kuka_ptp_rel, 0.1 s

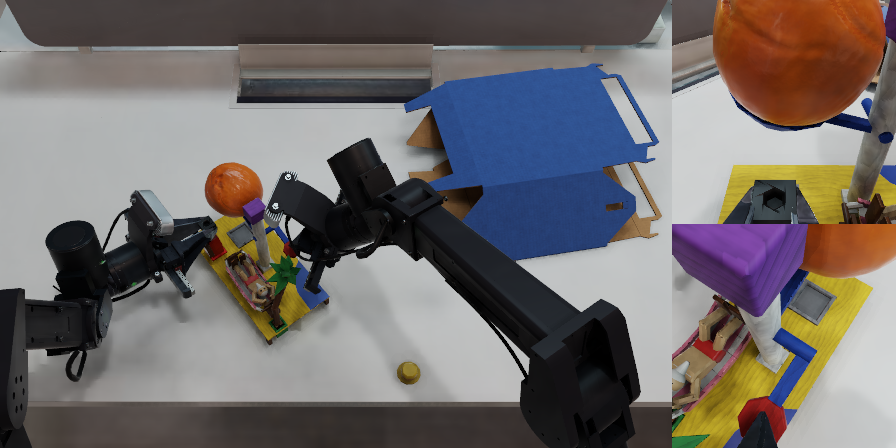R joints 34 129 113 -38 -24 -32, 437 72 115, 20 63 -75, 96 -29 0, 0. L joints 5 117 52 51 56 13, 472 207 104, 62 -77 -16, -78 -63 1, 20. Camera -3 10 867, 53 1 -85, 1 -100 -1

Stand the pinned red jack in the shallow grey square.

R: PTP_REL {A1 -0.04, A2 0.12, A3 0.33, A4 -0.22, A5 -0.02, A6 -0.03}
R: GRIP(0.4)
L: PTP_REL {A1 -0.14, A2 0.24, A3 0.30, A4 -0.10, A5 -0.09, A6 -0.03}
L: GRIP(0.0)
